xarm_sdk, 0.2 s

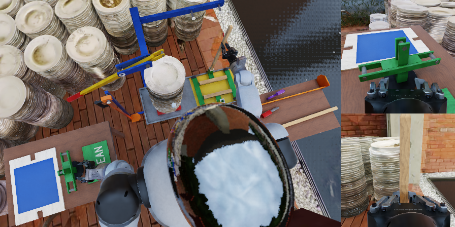R 622 -448 448, 96 -3 -27, -3 -100 0, 18. L 117 503 525, 21 79 -58, 97 -26 0, 58. Camera 50 58 1474, 22 -6 -97, -28 -96 0
right.set_servo_cartesian([621.6, -447.6, 447.8, 179.8, -74.1, -1.6])
right.set_gripper_position(147)
left.set_servo_cartesian([116.9, 503.2, 525.2, 179.6, -54.8, 75.4])
left.set_gripper_position(474)

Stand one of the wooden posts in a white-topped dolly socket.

right.set_servo_cartesian([620.7, -448.5, 441.9, 179.6, -74.0, -1.2])
right.set_gripper_position(0)
left.set_servo_cartesian([117.0, 503.2, 525.2, 179.5, -54.7, 75.5])
left.set_gripper_position(478)
